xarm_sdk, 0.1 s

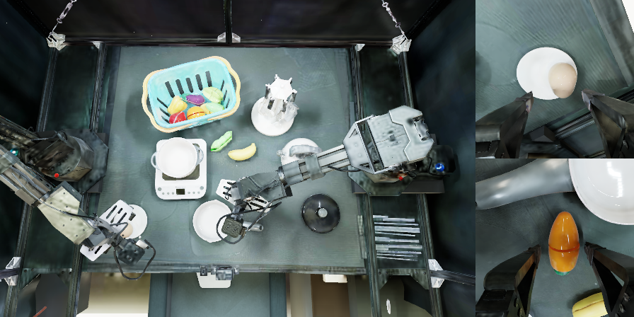R -107 -53 19, -1 0 -100, 36 93 0, 54. L -192 292 69, 2 2 -100, -82 57 0, 60. Camera -197 -25 908, 23 -1 -97, 0 -100 1
right.set_servo_cartesian([-106.8, -52.9, 18.7, -179.9, -0.5, 158.9])
right.set_gripper_position(759)
left.set_servo_cartesian([-191.9, 292.1, 68.7, -179.8, 1.2, -124.7])
left.set_gripper_position(850)

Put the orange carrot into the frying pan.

right.set_gripper_position(160)
left.set_servo_cartesian([-191.9, 292.0, 69.0, -179.8, 1.2, -124.7])
